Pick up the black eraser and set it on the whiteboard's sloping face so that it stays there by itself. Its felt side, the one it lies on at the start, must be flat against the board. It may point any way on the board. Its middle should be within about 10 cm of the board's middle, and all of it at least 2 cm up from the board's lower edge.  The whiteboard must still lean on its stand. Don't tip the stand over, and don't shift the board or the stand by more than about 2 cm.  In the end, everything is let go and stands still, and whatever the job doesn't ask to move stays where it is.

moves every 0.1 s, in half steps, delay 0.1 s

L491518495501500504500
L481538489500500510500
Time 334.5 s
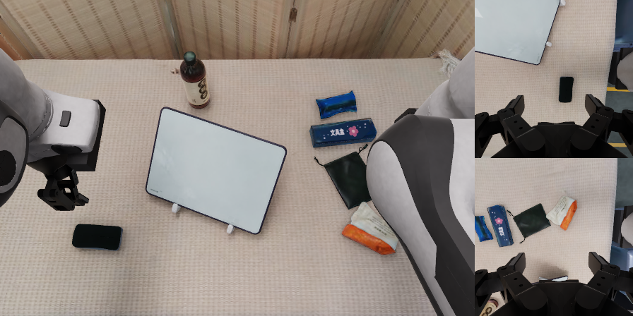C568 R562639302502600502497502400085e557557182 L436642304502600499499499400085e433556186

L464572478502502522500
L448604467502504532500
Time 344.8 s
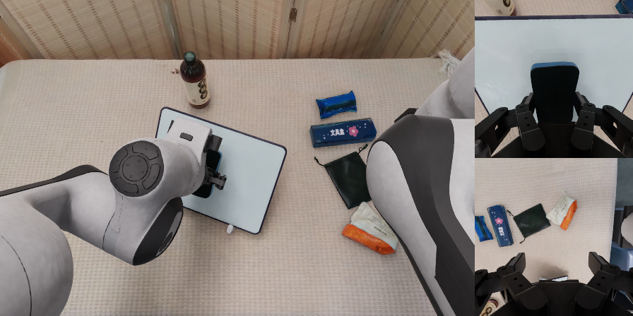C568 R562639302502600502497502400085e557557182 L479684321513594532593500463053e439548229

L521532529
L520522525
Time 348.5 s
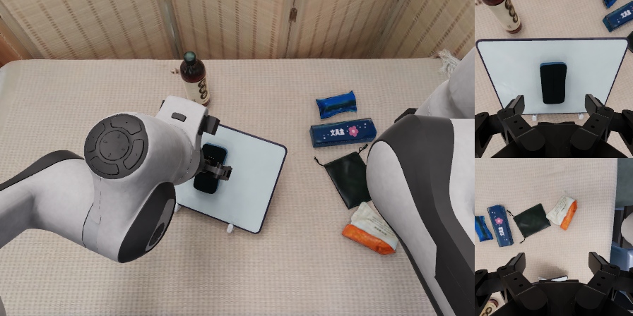C568 R562639302502600502497502400085e557557182 L479664319514594532593499463085e431549208

L503504503
L503504503
L503504503
L503504503
L503504503
L503504503
L503502503
L503502503
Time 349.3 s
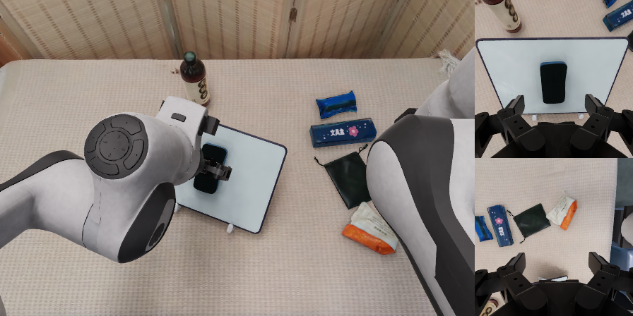C568 R562639302502600502497502400085e557557182 L479664319513594531593499463085e431549209

L503500503
L502498506
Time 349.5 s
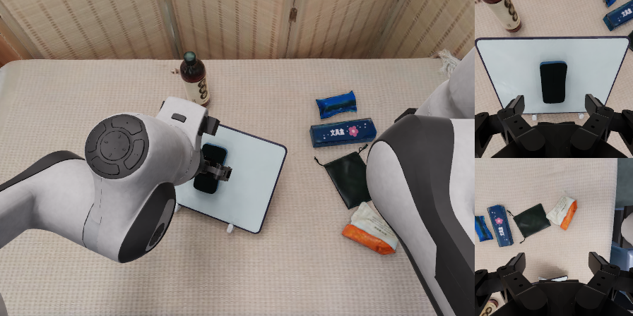C568 R562639302502600502497502400085e557557182 L479665319513594531593499463085e431549209

L502498506
L502498506
L502498506
L501498504
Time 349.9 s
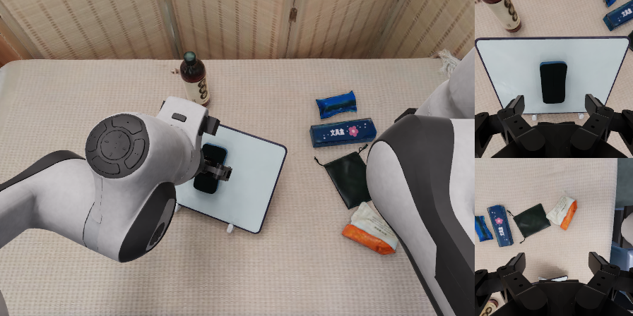C568 R562639302502600502497502400085e557557182 L480665319513594531593499463085e431549209

hold
hold
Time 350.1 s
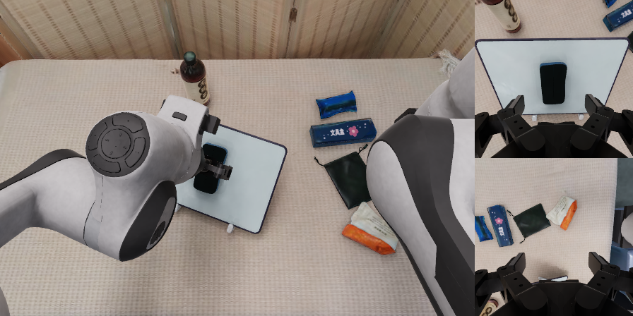C568 R562639302502600502497502400085e557557182 L480664319513594531593499463085e431549209

done
